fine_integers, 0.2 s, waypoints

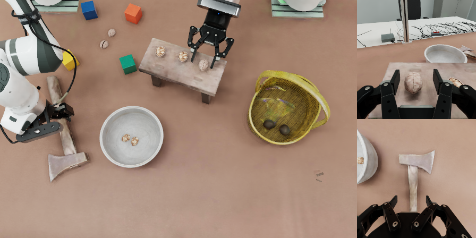R 592 -376 87, 0 0 -100, 35 -94 0, 88. L 426 104 225, 91 -31 -29, -32 -95 0, 60. Camera 873 49 1033, -31 -2 -95, -3 100 -1
59170,-37559,8743,-30894,-5617,-73,8773,42601,10384,22480,23442,-3849,17373,6006

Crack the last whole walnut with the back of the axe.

59273,-37542,8651,-30912,-5666,-15,8758,42366,10790,21756,23528,-3877,17213,5992
